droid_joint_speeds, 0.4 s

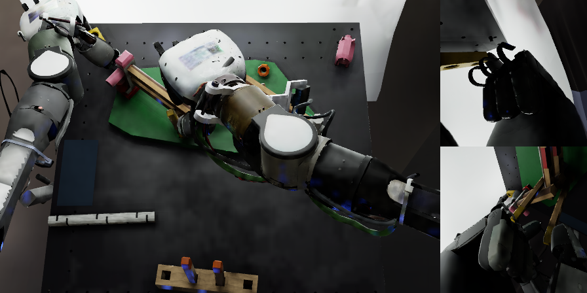R joints -10 -83 65 -77 -28 24, 500 38 137, -11 70 -70, -94 -29 -15, 16, tips 41 91 65, 42 50 70, 23 74 2, 36 73 -13, 47 71 -29. L joints 26 -99 132 69 26 -50, 687 186 25, 41 -57 -71, 78 62 -5, 57, tips 34 -113 79, 31 -30 82, 25 -73 17, 41 -70 5, 56 -67 -8. Camera 153 -24 854, 38 1 -93, -4 -100 -3

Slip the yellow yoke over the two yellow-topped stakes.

[0.00, 0.00, 0.00, 0.00, 0.00, 0.00, 0.77, 0.000, 0.000, 0.000, 0.000, 0.000, 0.000, 0.000, 0.000, 0.000, 0.000, 0.000, 0.000, 0.000, 0.000, 0.000, 0.00, 0.00, -0.01, 0.02, 0.02, -0.01, 0.50, 0.000, 0.000, 0.000, 0.000, 0.000, 0.000, 0.000, 0.000, 0.000, 0.000, 0.000, 0.000, 0.000, 0.000, 0.000]
